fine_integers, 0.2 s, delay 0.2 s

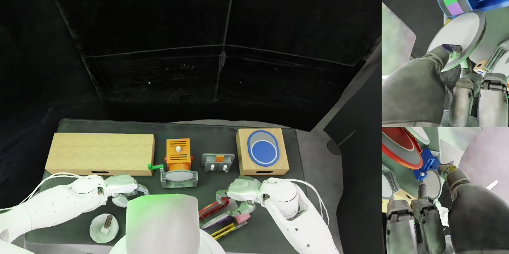R 262 -176 251, -25 33 -91, -79 -61 -1, 32, tips -49 -74 198, -46 -114 198, -26 -78 97, -6 -80 91, 13 -87 80. L 288 121 169, -32 -56 -76, 87 -50 1, 4, tips -39 90 189, -40 101 189, -25 78 97, -4 81 92, 15 85 82. Camera 48 -43 1220, 48 0 -88, 4 -100 2
26248,-17610,25101,-26019,12744,5580,3156,-4852,-7448,19835,-4607,-11444,19792,-2564,-7753,9663,-556,-8038,9050,1290,-8650,8043,28787,12141,16884,23058,13246,-8390,376,-3913,8956,18893,-4028,10080,18921,-2471,7836,9731,-381,8062,9250,1478,8549,8178

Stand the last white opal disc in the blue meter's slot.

26249,-17616,25096,-26035,12736,5579,3303,-4837,-7513,19819,-4582,-11376,19773,-2565,-7755,9661,-556,-8038,9051,1290,-8650,8043,28648,12054,15500,23071,13217,-8420,0,-3920,8946,18900,-4024,10064,18913,-2474,7840,9726,-381,8062,9250,1478,8550,8177
